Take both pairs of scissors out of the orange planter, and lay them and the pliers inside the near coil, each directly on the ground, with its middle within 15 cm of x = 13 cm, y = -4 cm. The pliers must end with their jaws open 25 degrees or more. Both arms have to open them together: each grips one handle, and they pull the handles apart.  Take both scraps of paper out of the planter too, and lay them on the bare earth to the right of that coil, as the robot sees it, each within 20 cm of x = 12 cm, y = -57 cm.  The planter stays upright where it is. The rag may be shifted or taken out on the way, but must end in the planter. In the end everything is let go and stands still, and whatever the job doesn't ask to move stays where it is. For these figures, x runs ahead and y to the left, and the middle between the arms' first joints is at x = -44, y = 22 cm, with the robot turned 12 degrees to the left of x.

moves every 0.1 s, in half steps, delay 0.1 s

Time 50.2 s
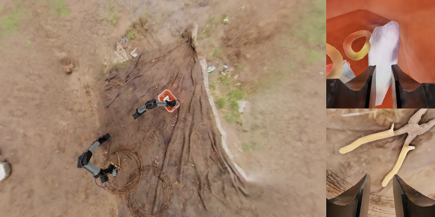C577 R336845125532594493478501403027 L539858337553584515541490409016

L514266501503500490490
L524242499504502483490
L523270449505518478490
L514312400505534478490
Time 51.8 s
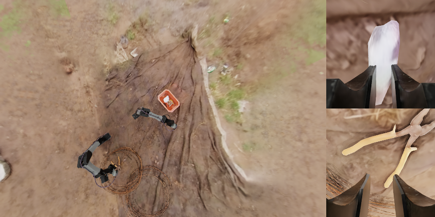C577 R337845126534594494474504403027 L529835257554575463446498416016

R595472577546554465500 L445394320480568442490
R605466587551560462500 L435390322475568441490
R606456591559564462500 L420386328472568442490
R609442585560566461500 L413384334471568443490
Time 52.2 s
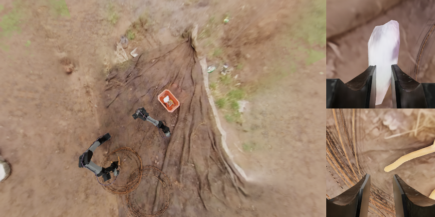C577 R348845138545589506455529415027 L514838233546568443420504440016

R608424579561566462507 L401380343468568444490
R605414580564562462507 L391378348464568446490
R601408582569558466507 L377378360461568446490
R597406583575552468500 L369378366460568447490
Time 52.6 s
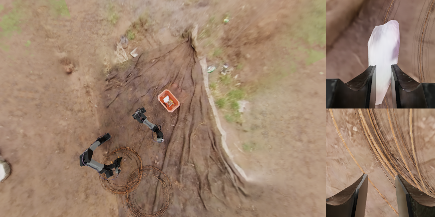C577 R363840154561577518438561450034 L490838211529559425404516475016

R587402583578548473505 L359376379456568449490
R579398584581542476500 L353374389453568450490
R567394582583536483505 L346372404451568453490
R561390580584530485500 L340372412448566453490
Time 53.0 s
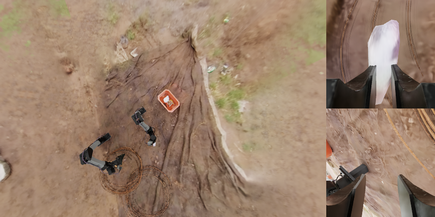C577 R372833166570565529436576487039 L468838199511551415404527504016

R549392573580524490500 L333372427446566456490
R542396570576520492500 L327372440443568459490
R533404558566516492500 L332372457440564462490
R528412551559512491500 L339370468439562464490
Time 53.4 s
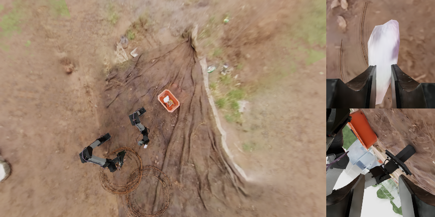C577 R378823177575550542437573525041 L439836193486542410415541532016

R524422540546510491500 L350372479440556469490
R522428533539506490500 L359372484440552472490
R516438521523504490500 L376376488444546478490
R512446510512502489500 L387380491445542479490
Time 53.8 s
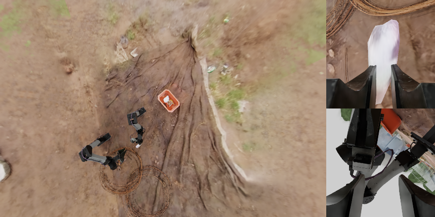C577 R381817183578539549438563547041 L413833194462532413434556550016

R508454506504500488500 L402386491449536484490
R505460507500500487500 L412390491452532487490
R504464508499498489500 L429394489456528490490
R504464508499498489500 L442398489459522493490
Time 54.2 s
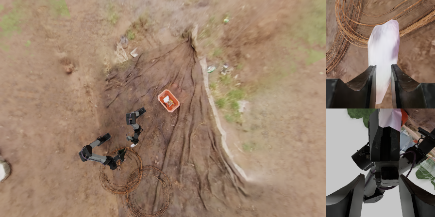C577 R381816183579537549439562550041 L401830195451527417445564554016

R503468505498498490500 L462404487465516495490
R505480504498498493500 L474408487468512498490
R502492501 L483410486470508499490
L486410486472506500490
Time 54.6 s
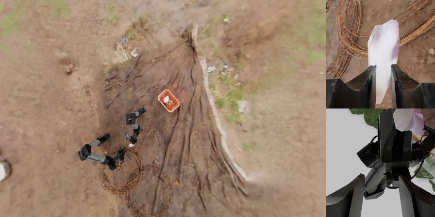C577 R382811184580534550442565549041 L396829196447526419450567555016

L486410486472506500490
L487410487470506502490
L487420487473506501490
L492442488480504502490
